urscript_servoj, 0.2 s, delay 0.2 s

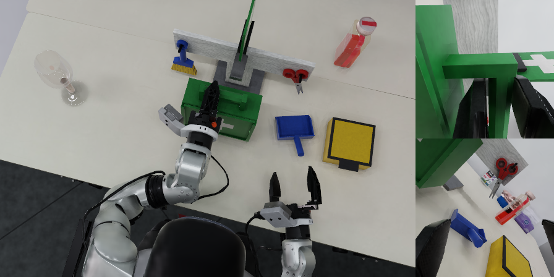R joints 22 -12 0 -34 -31 -10 10, 254 -139 110, 96 28 0, 20 -68 71, 80. L joints -43 21 -48 -19 -85 -58 52, 370 59 187, 100 0 -5, 5 -2 100, 18. Camera 74 -2 940, 25 6 -97, 24 -97 0
servoj([0.3890, -0.2147, -0.0021, -0.5905, -0.5480, -0.1790, 0.1816]) # right
rq_move(5) # right
servoj([-0.7490, 0.3632, -0.8413, -0.3309, -1.4864, -1.0141, 0.9116]) # left
rq_move(199) # left

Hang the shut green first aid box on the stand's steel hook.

rq_move(0) # right
servoj([-0.7851, 0.3488, -0.8144, -0.2799, -1.5722, -0.9909, 0.8042]) # left
rq_move(255) # left
